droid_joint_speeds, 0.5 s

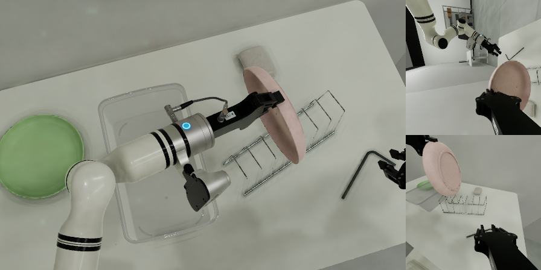R joints 48 65 -81 92 -70 -92 9, 256 -418 127, 64 26 -72, 38 -93 0, 28. L joints -49 -129 -96 -72 -76 59 -23, 383 -193 318, 17 -96 -22, 3 23 -97, 5. Camera 116 27 1022, 33 -12 -94, -33 -94 0

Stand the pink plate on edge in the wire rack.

[0.00, 0.00, 0.00, 0.00, 0.00, 0.00, 0.00, 0.56, 0.12, 0.00, 0.31, 0.06, -0.29, -0.35, 0.10, 1.00]
